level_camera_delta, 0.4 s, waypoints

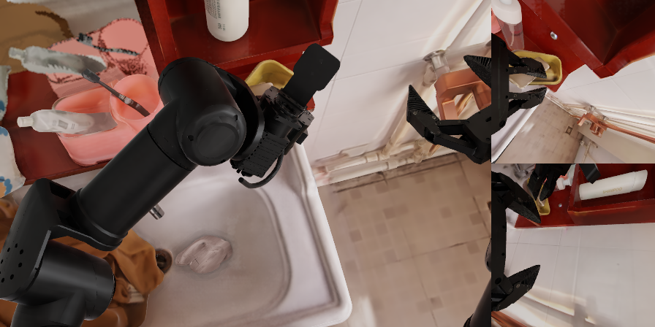R 274 725 394, -45 26 86, 88 -4 48, 95. L 76 829 376, 22 80 55, 80 18 -58, 24. Camera 902, 0 95 31, 100 0 0

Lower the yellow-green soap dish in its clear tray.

L511539522500502501499
